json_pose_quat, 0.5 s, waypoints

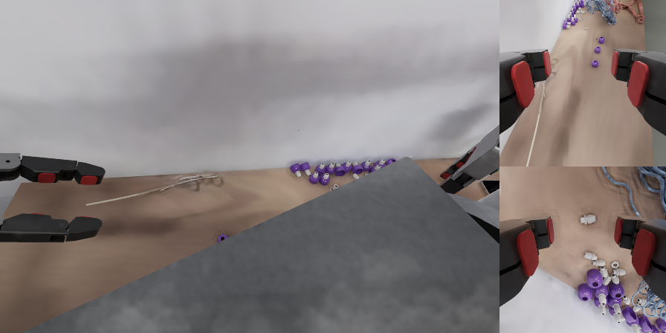R 206 -792 38, 0 1 -100, -31 95 1, 106. L 471 189 309, -13 -78 -61, -98 19 -4, 106. Base. Head -25 55. Camera 126 -28 778, 50 -22 -84, -42 -91 -1
{"right": {"position": [0.206, -0.792, 0.038], "rotation": [0.000, 0.158, -0.987, -0.003], "gripper": 0.106}, "left": {"position": [0.471, 0.189, 0.309], "rotation": [0.329, 0.564, -0.699, 0.293], "gripper": 0.106}, "base": [0.000, 0.000, 0.000], "head": [-0.436, 0.960]}

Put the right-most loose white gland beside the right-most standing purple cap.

{"right": {"position": [0.205, -0.798, 0.032], "rotation": [0.000, 0.148, -0.989, 0.003]}, "left": {"position": [0.471, 0.188, 0.309], "rotation": [0.328, 0.564, -0.699, 0.293]}, "head": [-0.434, 0.957]}
